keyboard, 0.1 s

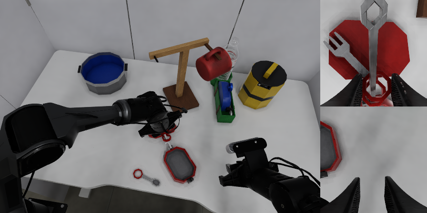R 206 567 159, -12 87 48, 97 0 24, 25. L 11 644 311, 16 97 19, 89 -22 40, 31. Camera 716, 0 85 53, 100 0 0

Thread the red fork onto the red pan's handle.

R> d19 r9 s3 i1 e6 L> r1 w1 z13
